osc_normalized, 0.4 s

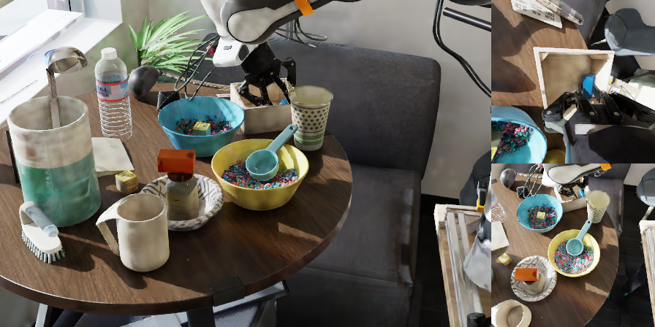R 472 -204 37, -42 -14 -90, -83 -34 44, 34. Camera 361 1142 730, 12 -84 -53, -99 -14 0

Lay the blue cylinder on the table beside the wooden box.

[0.021, 0.007, 0.015, 0.020, -0.039, 0.000, 0.22]
